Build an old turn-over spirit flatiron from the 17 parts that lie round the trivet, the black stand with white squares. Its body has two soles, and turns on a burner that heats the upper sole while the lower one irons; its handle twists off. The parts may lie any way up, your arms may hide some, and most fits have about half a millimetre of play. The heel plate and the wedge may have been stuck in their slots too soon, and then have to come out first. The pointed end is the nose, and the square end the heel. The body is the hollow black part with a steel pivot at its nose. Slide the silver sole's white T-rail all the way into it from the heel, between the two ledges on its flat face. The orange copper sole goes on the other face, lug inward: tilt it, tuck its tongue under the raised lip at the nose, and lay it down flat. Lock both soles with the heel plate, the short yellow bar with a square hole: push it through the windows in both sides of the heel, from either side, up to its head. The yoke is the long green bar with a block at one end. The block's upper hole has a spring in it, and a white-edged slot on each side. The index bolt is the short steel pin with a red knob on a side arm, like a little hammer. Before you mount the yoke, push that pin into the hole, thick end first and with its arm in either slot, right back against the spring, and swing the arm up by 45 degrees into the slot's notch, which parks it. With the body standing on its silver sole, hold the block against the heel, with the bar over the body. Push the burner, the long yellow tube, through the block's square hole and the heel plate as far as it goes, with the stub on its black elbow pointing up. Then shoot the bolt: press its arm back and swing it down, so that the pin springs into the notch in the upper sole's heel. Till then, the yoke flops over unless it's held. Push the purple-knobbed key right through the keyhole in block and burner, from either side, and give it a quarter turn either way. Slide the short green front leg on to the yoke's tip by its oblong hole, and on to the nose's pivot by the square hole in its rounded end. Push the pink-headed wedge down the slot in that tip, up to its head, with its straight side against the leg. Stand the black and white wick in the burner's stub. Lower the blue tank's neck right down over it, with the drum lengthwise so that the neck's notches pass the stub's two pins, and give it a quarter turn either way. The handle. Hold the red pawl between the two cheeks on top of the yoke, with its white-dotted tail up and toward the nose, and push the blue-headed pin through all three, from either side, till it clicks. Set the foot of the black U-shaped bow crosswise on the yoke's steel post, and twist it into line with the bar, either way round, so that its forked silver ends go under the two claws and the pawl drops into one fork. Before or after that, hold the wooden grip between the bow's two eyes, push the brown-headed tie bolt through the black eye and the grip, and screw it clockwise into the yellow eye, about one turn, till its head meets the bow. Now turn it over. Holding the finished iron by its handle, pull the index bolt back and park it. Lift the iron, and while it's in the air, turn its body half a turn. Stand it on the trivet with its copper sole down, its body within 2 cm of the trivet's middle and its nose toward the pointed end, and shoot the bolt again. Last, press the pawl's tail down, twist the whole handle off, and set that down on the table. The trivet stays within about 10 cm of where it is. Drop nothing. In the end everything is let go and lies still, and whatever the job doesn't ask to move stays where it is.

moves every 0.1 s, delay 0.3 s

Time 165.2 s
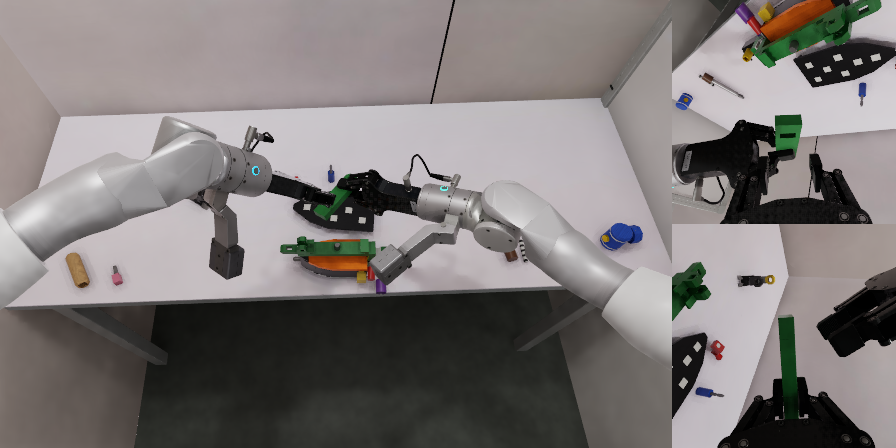C562 R501663355414531541473405514012e605619266 L495656345554578531425528560039e403592270

R500500499496504509490 L503509499
R500500499497503507490 L501504500
R500500500498501503490
hold
